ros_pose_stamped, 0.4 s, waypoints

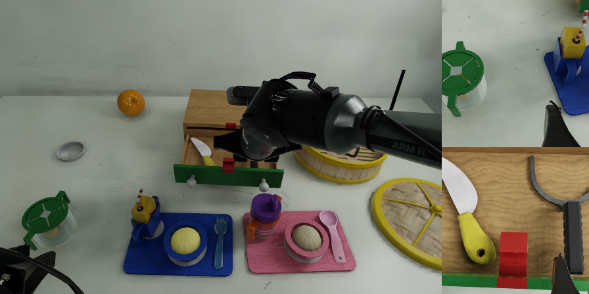R 412 -49 142, 56 -1 -83, -3 -100 -1, 25. L 186 249 172, 80 -20 -57, -25 -97 0, 32. Camera 12 19 520, 74 -1 -67, -1 -100 1
right_pose: {position: {x: 0.4121, y: -0.0489, z: 0.1417}, orientation: {x: 0.956, y: -0.016, z: 0.292, w: 0.002}}
right_gripper: {position: 0.0251}
left_pose: {position: {x: 0.1856, y: 0.2488, z: 0.1725}, orientation: {x: 0.879, y: -0.112, z: 0.460, w: 0.057}}
left_gripper: {position: 0.0319}

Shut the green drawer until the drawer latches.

right_pose: {position: {x: 0.3811, y: 0.0125, z: 0.1524}, orientation: {x: 0.949, y: 0.087, z: 0.301, w: -0.028}}
right_gripper: {position: 0.0248}
left_gripper: {position: 0.0324}
